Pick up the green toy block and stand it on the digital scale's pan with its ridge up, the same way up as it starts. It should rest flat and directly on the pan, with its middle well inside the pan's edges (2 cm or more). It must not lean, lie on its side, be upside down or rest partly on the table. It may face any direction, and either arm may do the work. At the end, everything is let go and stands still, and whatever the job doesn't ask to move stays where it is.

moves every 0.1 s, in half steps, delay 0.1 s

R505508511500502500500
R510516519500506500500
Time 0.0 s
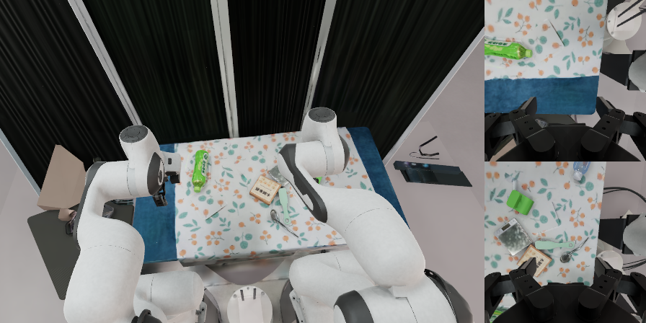C557 R548732375503600498512498401085e561646260 L424730364498600502511502401085e437647245

R528540549500514500500
R545562575500524500500
R563588602500532500500
R575606622498538500500
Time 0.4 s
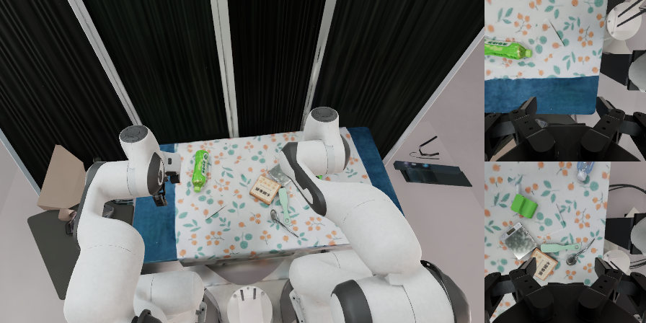C557 R552738383501600501504501400085e560643269 L424730364498600502511502401085e437647245

R580616634496540500500
R581620640494542499500
R579624642494542499500
R579626644496542500500
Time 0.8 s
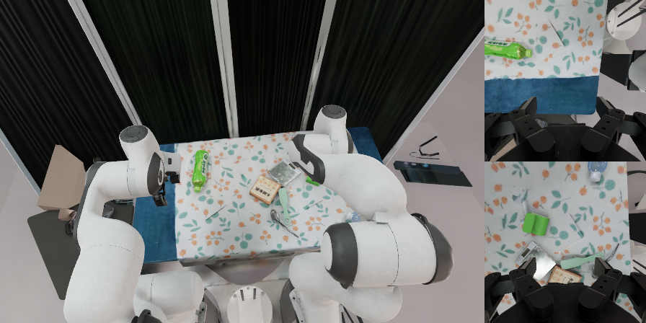C557 R563753401500600501484501401085e559639292 L424730364498600502511502401085e437647245

R568628631496540500500
R559632618498540500500
R542622590498534502500
R528614569498530502500
